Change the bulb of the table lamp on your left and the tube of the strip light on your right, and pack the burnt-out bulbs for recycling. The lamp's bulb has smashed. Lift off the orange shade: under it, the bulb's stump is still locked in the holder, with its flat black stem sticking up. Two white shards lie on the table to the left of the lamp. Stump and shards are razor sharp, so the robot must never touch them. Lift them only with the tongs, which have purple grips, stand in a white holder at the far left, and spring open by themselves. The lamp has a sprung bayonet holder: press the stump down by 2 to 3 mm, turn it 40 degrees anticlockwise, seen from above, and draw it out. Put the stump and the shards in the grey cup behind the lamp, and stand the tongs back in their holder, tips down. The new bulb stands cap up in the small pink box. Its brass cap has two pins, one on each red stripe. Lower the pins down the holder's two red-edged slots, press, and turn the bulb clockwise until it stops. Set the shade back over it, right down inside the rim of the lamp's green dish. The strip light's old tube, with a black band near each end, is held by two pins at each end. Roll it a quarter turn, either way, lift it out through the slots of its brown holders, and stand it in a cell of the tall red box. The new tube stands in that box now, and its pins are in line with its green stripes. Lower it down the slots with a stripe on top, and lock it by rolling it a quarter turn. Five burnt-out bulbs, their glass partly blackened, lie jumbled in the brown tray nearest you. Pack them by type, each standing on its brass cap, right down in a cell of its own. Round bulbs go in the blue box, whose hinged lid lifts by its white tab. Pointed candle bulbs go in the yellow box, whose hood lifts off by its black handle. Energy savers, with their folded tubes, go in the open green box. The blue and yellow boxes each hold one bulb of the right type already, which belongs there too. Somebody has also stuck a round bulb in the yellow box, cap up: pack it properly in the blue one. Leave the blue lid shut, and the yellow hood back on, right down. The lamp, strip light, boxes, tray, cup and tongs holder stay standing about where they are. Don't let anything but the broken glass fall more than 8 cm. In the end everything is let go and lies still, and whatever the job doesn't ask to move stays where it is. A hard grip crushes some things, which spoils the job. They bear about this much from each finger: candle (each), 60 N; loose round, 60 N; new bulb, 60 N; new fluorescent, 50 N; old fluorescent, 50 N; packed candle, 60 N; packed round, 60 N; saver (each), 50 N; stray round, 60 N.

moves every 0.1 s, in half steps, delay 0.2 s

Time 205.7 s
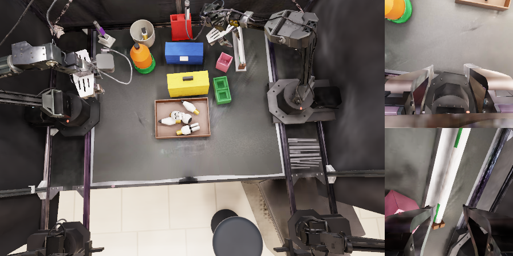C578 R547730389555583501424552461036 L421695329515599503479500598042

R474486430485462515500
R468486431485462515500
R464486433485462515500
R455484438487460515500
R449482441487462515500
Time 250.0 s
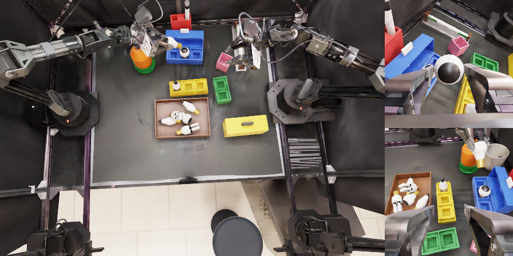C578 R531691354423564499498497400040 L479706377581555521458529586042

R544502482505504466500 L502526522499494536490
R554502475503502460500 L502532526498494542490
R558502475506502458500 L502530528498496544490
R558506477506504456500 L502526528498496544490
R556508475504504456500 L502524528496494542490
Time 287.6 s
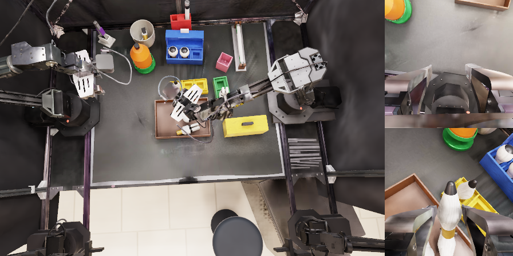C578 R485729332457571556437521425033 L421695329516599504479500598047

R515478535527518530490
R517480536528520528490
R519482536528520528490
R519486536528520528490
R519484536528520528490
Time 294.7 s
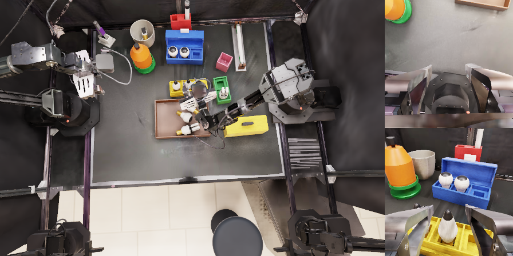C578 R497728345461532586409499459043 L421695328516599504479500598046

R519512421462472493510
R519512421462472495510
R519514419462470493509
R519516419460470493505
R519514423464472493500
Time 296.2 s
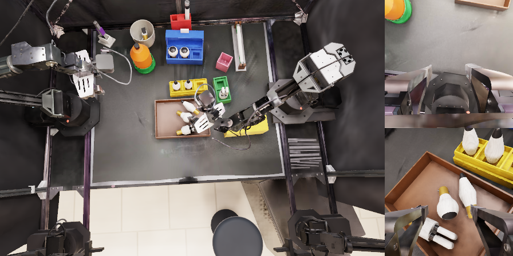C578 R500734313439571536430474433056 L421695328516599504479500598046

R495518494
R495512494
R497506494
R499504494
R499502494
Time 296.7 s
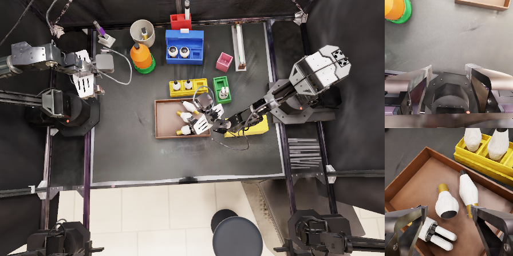C578 R500737313439571537431476432056 L421695328516599503479500598046

R499502494
R499502494
R498502496
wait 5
R496500496
R493502493500498500500
R488514495
R488528497
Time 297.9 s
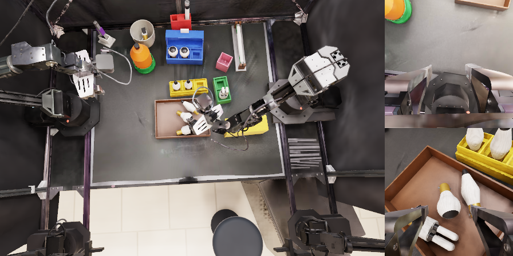C578 R499738312439571536431475432056 L421695328516599503479500598046

R486534501
R486532503
R489522507
R491518507
R491516507
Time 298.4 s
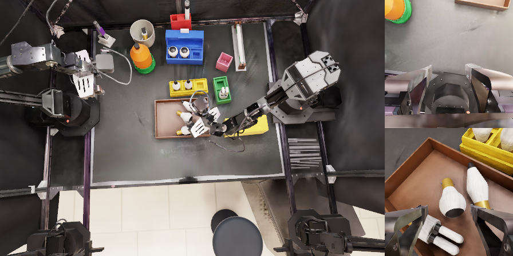C578 R496744311439571535432476431056 L421695328516599503479500598046

R493514507
R493512507
R493514507
R493514507
R491512507
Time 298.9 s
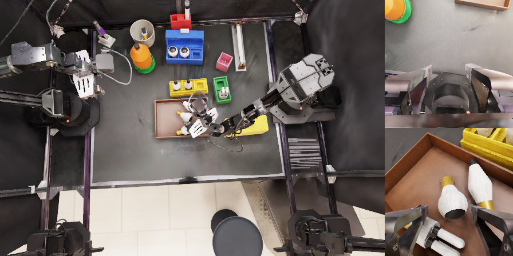C578 R495747311439571535432476431056 L421695328516599503479500598046

R494508505
R497504508
R499500508
R499500508
R501500508
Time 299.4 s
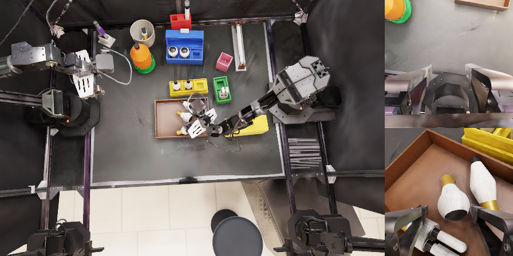C578 R494749311439571535432476431056 L421695328516599503479500598046

R501502510
R501502508500500500460
R503502506500500500460
R504502504500500500460
R506502505502500498460
R506502505502500498460
R506502503
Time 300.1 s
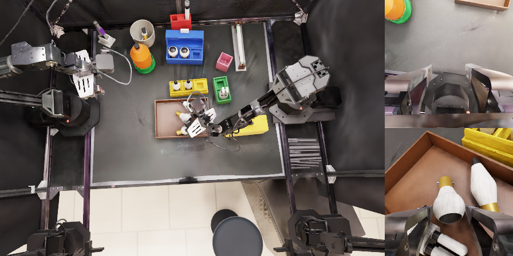C578 R493749312438571535432475431043 L421695328516599503479500598046

R506502503
R504502502
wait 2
R502474500498502500490
R502446498496504502490
R498424498496504504490
R496414496495502506490
R508430505496496498490
R517446515497492490490
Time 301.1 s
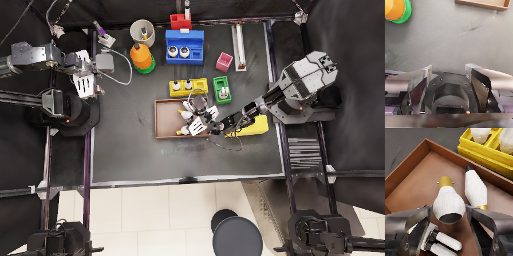C578 R496741313441572536430477432043 L421695328516599503479500598046

R533464533496486480490
R544476546494484473490
R550480550492482471490
R550480550493482469490
R542474550493482469490
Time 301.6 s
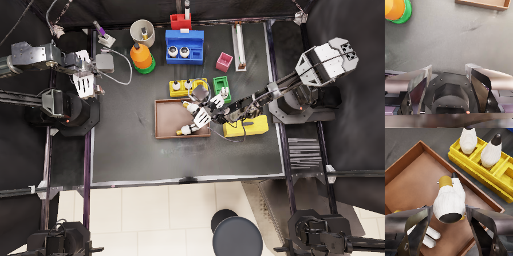C578 R505734321451582529437490423043 L421695328516599503479500598046

R534472553492482471490
R527474557492482471490
R521474560492482471490
R511474563494482471490
R506478569495482469490
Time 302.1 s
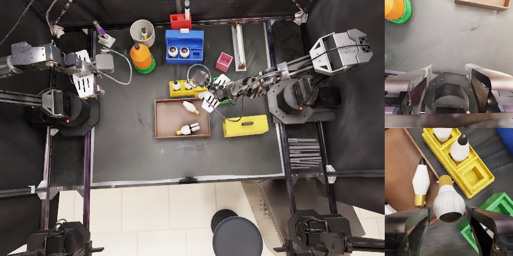C578 R516732334471594520452505412043 L421695328516599503479500598046

R498482572495482469490
R495490576497482468490
R487488577497482468490
R481486577497480468490
R473482580499480468490
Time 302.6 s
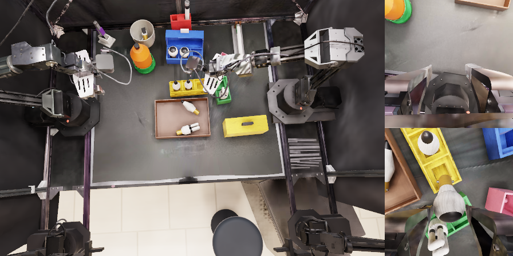C578 R520730351496599516472514405043 L421695328516599503479500598046

R471482582503480470490
R473484558504486482490
R467484557502486480490
R458482565500482476490
R451482574501480470490
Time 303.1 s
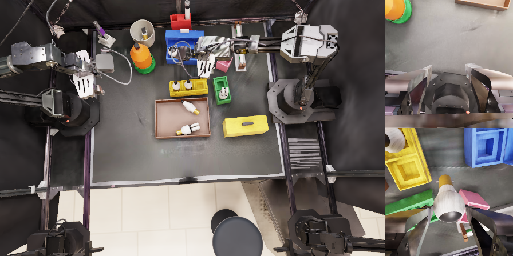C578 R518728365517597516491518402043 L421695328516599503479500598046

R451480576503482470490
R461484553502488482490
R464484543503490486490
R464484541503490488490
R467484539503490488490
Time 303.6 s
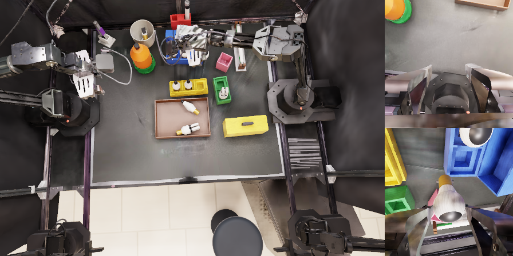C578 R511726378536591519510517402043 L421695328516599503479500598046

R471488538503492490490
R473490532503494494490
R478492526502496496490
R482490519
R485494511
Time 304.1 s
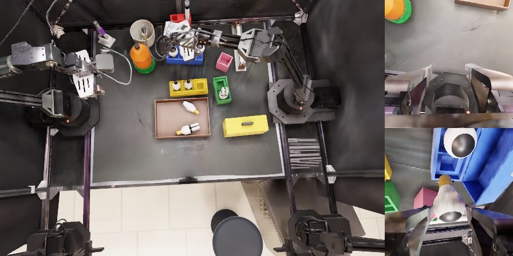C578 R507726384545587522519515403043 L421695328516599503479500598046

R487502509
R487506507
R485506507501500506490
R490504505
R490500505
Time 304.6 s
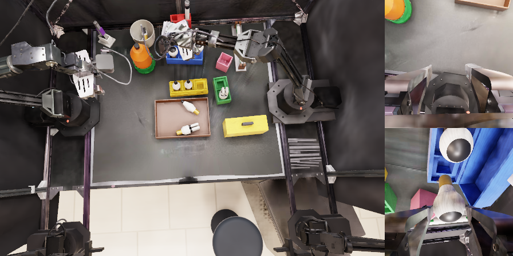C578 R507728385545586523520515403043 L421695328516599503479500598046

R490496505501502506490
R490494503
R490492505503500506490
R490492505503500506490
R490492505503500506490
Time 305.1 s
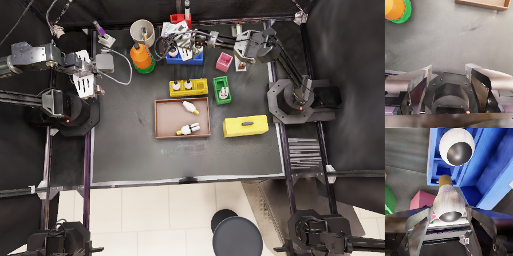C578 R507729385546586522520515403043 L421695328516599503479500598046

R492490503
R494492501
R494492501
R496492502
R498494500
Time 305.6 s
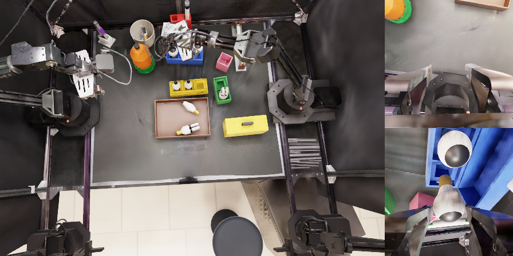C578 R506729386544587523520516403043 L421695328516599503479500598046

R498494500
R500494500
R500494498
R500494500
R500494498
R500496500
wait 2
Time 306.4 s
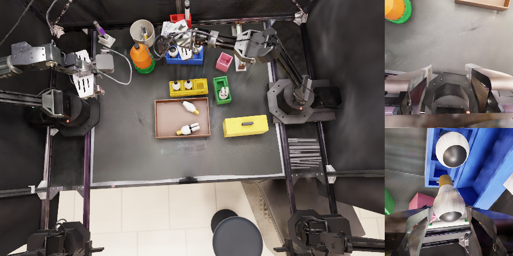C578 R505728386543587524519517403043 L421695328516599503479500598046

hold
R498496498501502492490
R496492498501504486490
R498516496499502486490
R503542494497500488490
R503546494497498492490
R501546492497498494490
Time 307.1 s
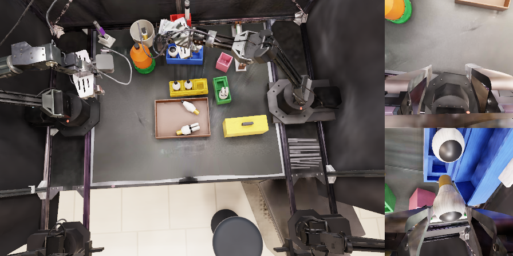C578 R505727387548585523518517403043 L421695328516599503479500598046

R503548492497498494490
R505546490497500494490
R505544490497500494490
R505542492497500494490
R507540493497500492490
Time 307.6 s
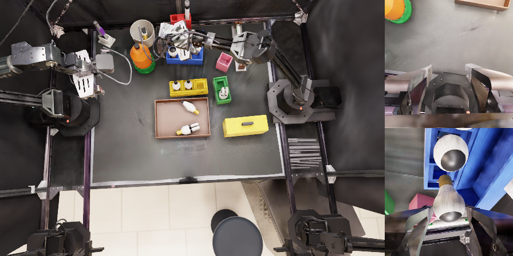C578 R505731387547585523518516403043 L421695328516599503479500598046

R505538494499498492490
R504538496499498492490
R504536496499498492490
R506532495499500492490
R506526495499500494490
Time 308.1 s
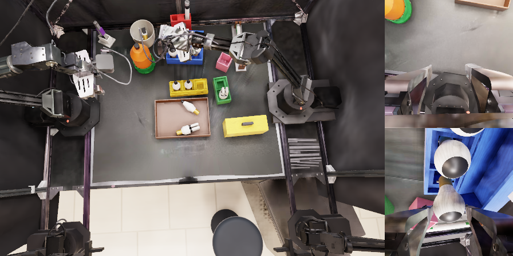C578 R505733387547585523518516403043 L421695328516599503479500598046

R506526495499500494490
R506524495499498494490
R506524495499500494490
R505520494
R502512496
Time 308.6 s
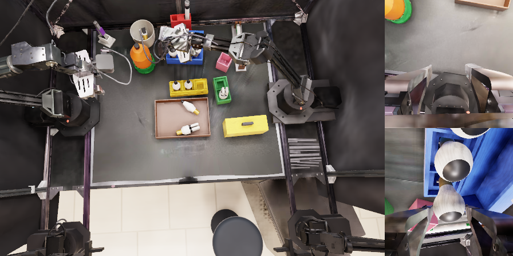C578 R505735387548584523518516403043 L421695328516599503479500598046

R502510496
R502510498
R502510498
R502508498
R502508498
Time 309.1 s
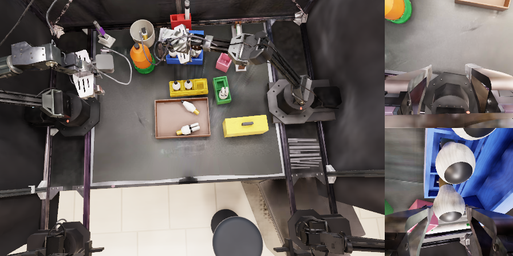C578 R505735386549584524519517403043 L421695328516599503479500598046

R502508498
R502508498
R502508498
R502508498
R502508498
R502508498
R502508498
R502508498
R500486502500500500490
R497464506502500504490
R497468506
R493470507501500506490
R491470507501500506490
R491472507501500506490
R495484508
R499494506502500502490
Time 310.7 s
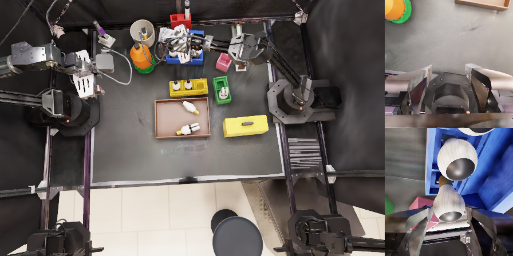C578 R506734386550583523519516403043 L421695328516599503479500598046

R500496504
R502502502
R504508504500500498490
R502508504
R502510502
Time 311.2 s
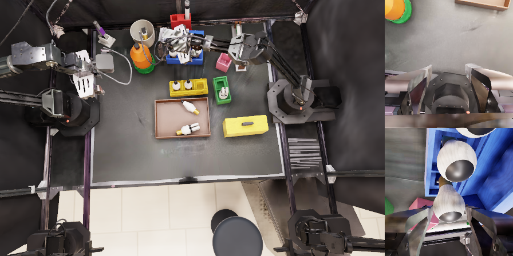C578 R505735386549584524519516403043 L421695328516599503479500598046

R500512502
R500508502
R502504502
hold
hold
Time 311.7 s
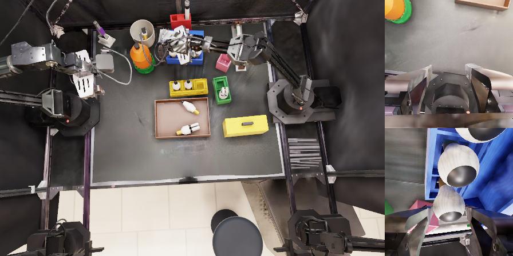C578 R505737386550583524520516403043 L421695328516599503479500598046

hold
R502506502
R502514502498502500490
R500518502
R500520502
R502514504
R502506504
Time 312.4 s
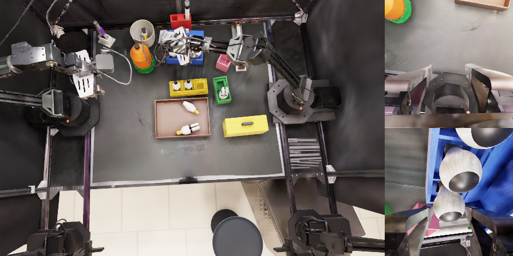C578 R505739386550584523519515403043 L421695328516599503479500598046

R502502504500500500514
R502502504500500500511
R502500504500500500509
R504500504
R504500504
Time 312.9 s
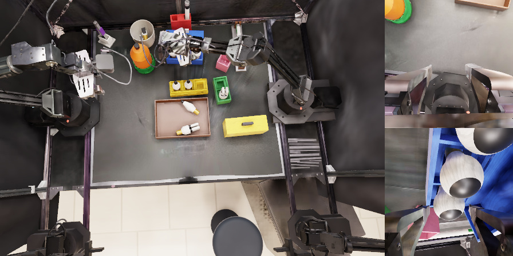C578 R505740386550584523519515403053 L421695328516599503479500598046

R502498504
R490480499
R480460498502502504500
R470442493502498504500
R465432489502494504500
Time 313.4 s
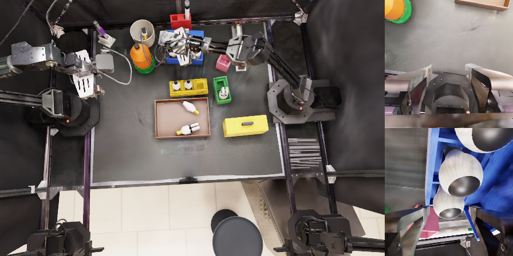C578 R504738386550584523519515403053 L421695328516599503479500598046

R471434489494480505500
R477442486485468509500
R483454492483462513500
R482454498483460517500
R485462507483460515500
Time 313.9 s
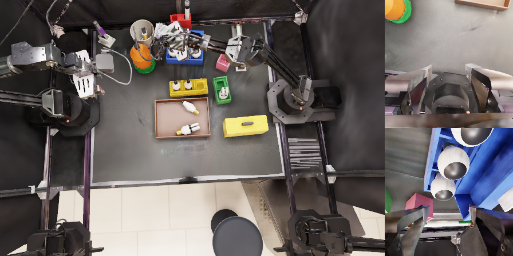C578 R500728387545586524533509406053 L421695328516599503479500598046

R487468511483460513500
R488470519483462513500
R490470523483462513500
R490472523485462513500
R490472521483462513500
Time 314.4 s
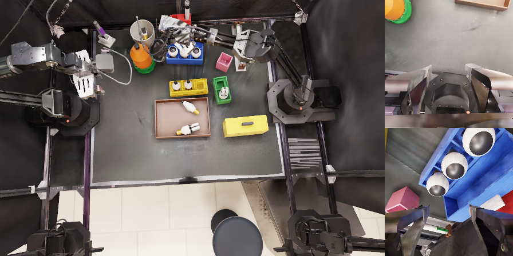C578 R498724389531592524561500421053 L421695328516599503479500598046

R488472521483462515500
R486472521483462515500
R484470523485462515500
R484468523485462515500
R484478523483462513500
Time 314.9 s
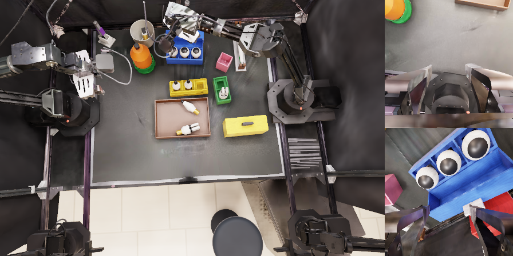C578 R495722395518597519582496444053 L421695328516599503479500598046

R482484523483462513500
R482482525483462513500
R482482523483462513500
R484484521481464512500
R484486521481464510500
